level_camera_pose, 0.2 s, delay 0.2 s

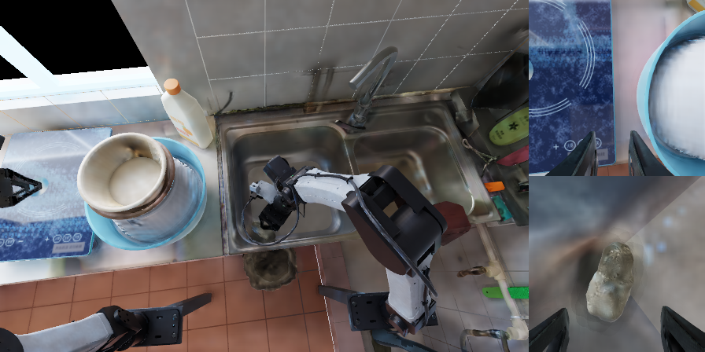R 16 761 157, -38 90 -22, 50 40 77, 68. L -467 463 158, 11 91 40, 99 -14 6, 25. Camera 859, 0 93 36, 100 0 0
R504690289462590478550540577068 L383616290511591540599486506025

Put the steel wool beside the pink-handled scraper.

R502688288459588477545542579069 L383616290511591540599486506026
